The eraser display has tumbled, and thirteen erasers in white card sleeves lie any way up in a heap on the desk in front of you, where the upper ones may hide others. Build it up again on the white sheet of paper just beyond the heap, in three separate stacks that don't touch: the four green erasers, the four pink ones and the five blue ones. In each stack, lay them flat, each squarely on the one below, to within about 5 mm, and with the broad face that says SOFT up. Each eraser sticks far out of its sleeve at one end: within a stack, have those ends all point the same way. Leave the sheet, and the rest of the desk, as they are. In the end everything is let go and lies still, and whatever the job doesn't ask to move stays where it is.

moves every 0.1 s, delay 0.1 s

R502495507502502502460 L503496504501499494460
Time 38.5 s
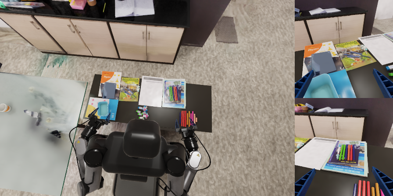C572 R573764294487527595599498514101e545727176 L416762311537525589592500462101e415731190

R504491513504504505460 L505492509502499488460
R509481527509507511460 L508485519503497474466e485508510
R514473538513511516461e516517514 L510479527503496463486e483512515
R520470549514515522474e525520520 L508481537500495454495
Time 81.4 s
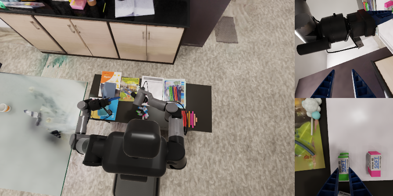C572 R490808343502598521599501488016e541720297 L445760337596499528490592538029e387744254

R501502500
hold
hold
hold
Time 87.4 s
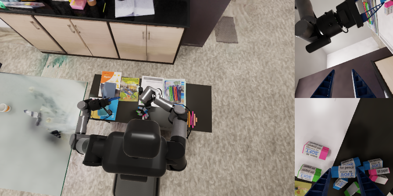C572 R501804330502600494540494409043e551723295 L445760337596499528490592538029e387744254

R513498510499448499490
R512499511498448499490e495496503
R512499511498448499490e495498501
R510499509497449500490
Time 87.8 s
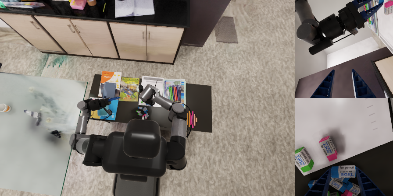C572 R506804333508600496593491465043e549720297 L445760337596499528490592538029e387744254

R511499509496449499490
R513499510496449498490
R512498510496448498490
R511498510495448499490
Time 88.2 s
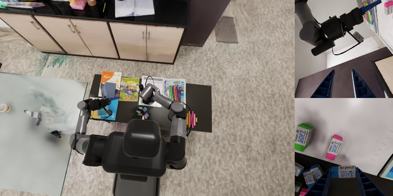C572 R511804336511599497590491542043e548718298 L445760337596499528490592538029e387744254

R512499511494448498490e498500500
R512499510494451498490e498502499
R508500507493455499490
R507499506495468499490
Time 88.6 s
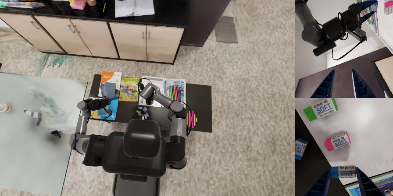C572 R516804340515599498527498596043e547717298 L445760337596499528490592538029e387744254

R506499505497481499490
R502499503499491499490
R501499501
hold
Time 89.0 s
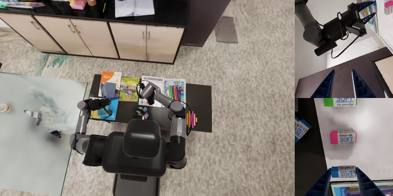C572 R518804341517599498511500599043e547716299 L445760337596499528490592538029e387744254

hold
hold
hold
R500503501
R499507500
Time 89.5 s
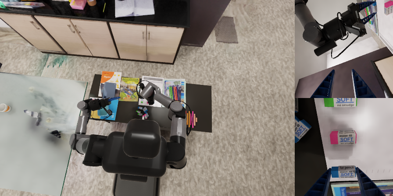C572 R518804342517599498510500599044e547716299 L445760337596499528490592538029e387744254

R499515499
R499521499
R500518498
R501513498
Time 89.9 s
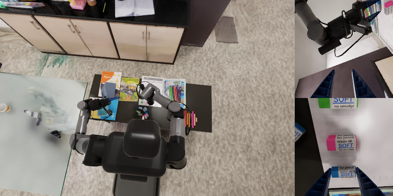C572 R518810342517599499510499599044e545718298 L445760337596499528490592538029e387744254

R501508499
R501505499
R500502499
hold
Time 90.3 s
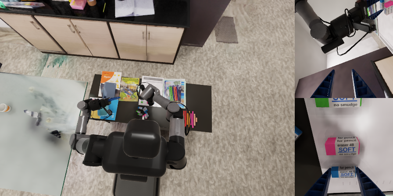C572 R518812342517599499510500599044e544720297 L445760337596499528490592538029e387744254

hold
hold
R499501499499501500514
R499501500499501500511
R499496500500500501507
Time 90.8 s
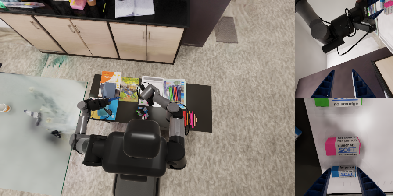C572 R518813341517598498511500599050e544720297 L445760337596499528490592538029e387744254

R499491501
R496482499499498501500
R493476497499496501500
R483477487498483505500
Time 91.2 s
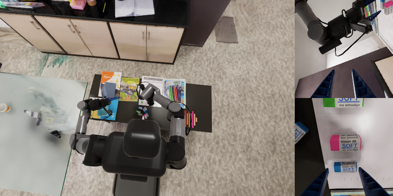C572 R517807341516599498508501600054e547718298 L445760337596499528490592538029e387744254

R475482476497472508500
R468489466497464510500
R466494461498459511500
R475498469499469508500
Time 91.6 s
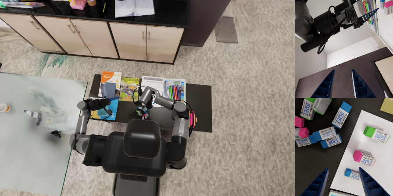C572 R504801329503600500458501591054e554716298 L445760337596499528490592538029e387744254

R485499480499481505500
R494500492500492502500
R498501497
hold
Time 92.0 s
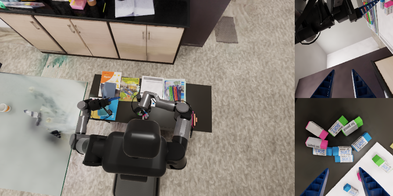C572 R500801324499600500444499583054e557716297 L445760337596499528490592538029e387744254

hold
hold
R500507501
R500513501
R500522500
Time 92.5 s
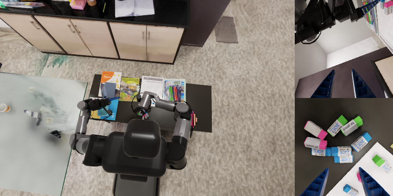C572 R500802324499600500444499583054e557717297 L445760337596499528490592538029e387744254

R500528500
R501525498
R501519498
R500511499e495498502
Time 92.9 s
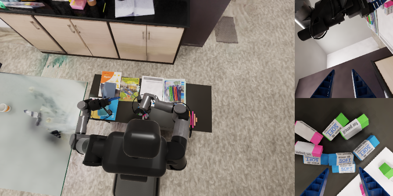C572 R500812324499600500444499583054e555721295 L445760337596499528490592538029e387744254

R500506500e495494504
R501501502
R501500502
hold
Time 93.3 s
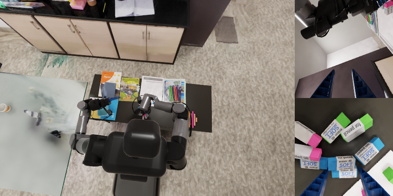C572 R500814324499600500444500583054e554720296 L445760337596499528490592538029e387744254

hold
R500499501500500500480
R500500501500500500480
R500500500500500500488
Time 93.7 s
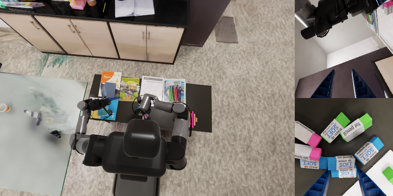C572 R500814324499600500444500583045e554720296 L445760337596499528490592538029e387744254

R500500500500500500491
R500500500500500500491
R500500500500500500491
R500499500
R500498500
R499489500
R500480500
R502469504500503500490
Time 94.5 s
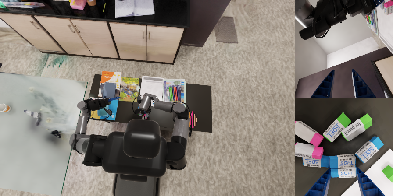C572 R500810324499600499444500583043e555718297 L445760337596499528490592538029e387744254

R505464507500506500490e509477507
R515473520501518500490
R526484530501529500490
R536496536500537500490
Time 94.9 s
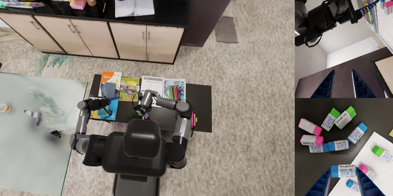C572 R505801328499600499461500592043e558712298 L445760337596499528490592538029e387744254

R538503538500540500490
R529505528500530500490
R518503518500518500490
R506501507500508501490
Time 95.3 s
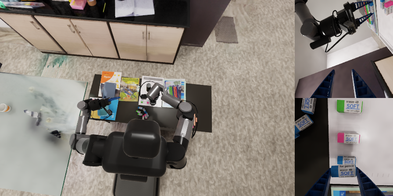C572 R518801341500600500506500600043e561712297 L445760337596499528490592538029e387744254

R501500502e501505498
hold
hold
hold
